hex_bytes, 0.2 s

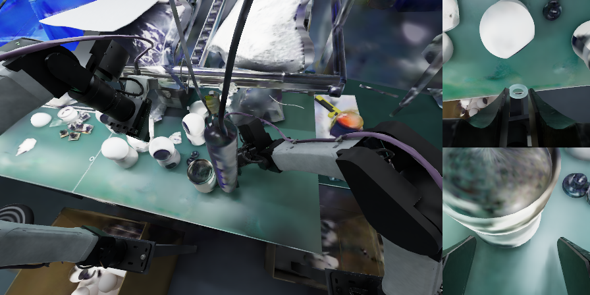R -78 536 219, -92 36 -17, -17 3 99, 87. L -260 365 268, 11 95 28, 93 0 -36, 19. Camera 695, -9 86 51, 99 11 0

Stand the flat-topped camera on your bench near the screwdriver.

80480671179E7F780C002800800800800800800EB0
